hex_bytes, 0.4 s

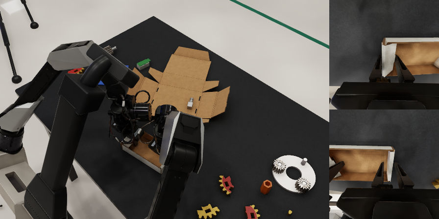R 11 941 577, 7 99 12, 82 1 -57, 30. L -118 950 667, 13 99 6, 81 -7 -58, 29. Camera 964, 0 76 65, 100 0 0

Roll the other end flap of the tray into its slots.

8068027F9800800800BB9800800800800800800B38
